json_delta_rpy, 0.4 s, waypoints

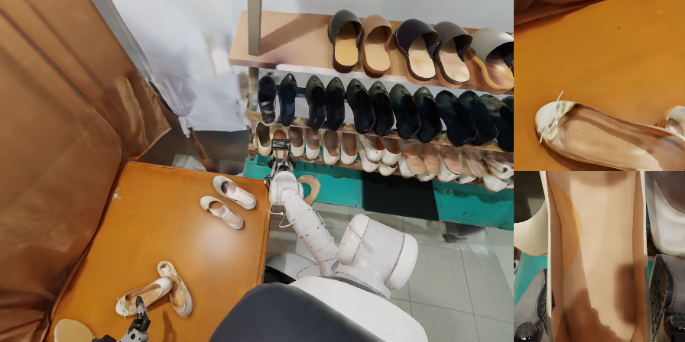R 331 -497 163, 44 -74 -52, -86 -51 1, 61. L 455 237 210, 96 -16 -24, -16 -99 2, 120. Camera 186 -81 953, 22 -35 -91, -84 -54 0

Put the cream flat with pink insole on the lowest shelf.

{"right": {"position": {"x": 7.4, "y": -15.3, "z": -16.3}, "rotation": {"roll": -0.4, "pitch": -0.6, "yaw": -0.7}, "grip": 0.17}}
